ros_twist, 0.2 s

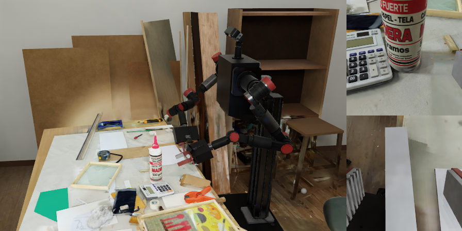R 302 198 38, -11 70 -70, 98 19 3, 53. L 392 412 114, 93 2 -37, 2 -100 -2, 70. Camera 570 1776 849, -10 -93 -34, -99 11 0

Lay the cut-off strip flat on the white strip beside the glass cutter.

right_twist: {linear: {x: -0.008, y: 0.003, z: -0.002}, angular: {x: 0.00, y: -0.01, z: 0.05}}
right_gripper: {position: 0.051}
left_twist: {linear: {x: 0.000, y: 0.000, z: 0.000}, angular: {x: 0.00, y: 0.00, z: 0.00}}
left_gripper: {position: 0.070}
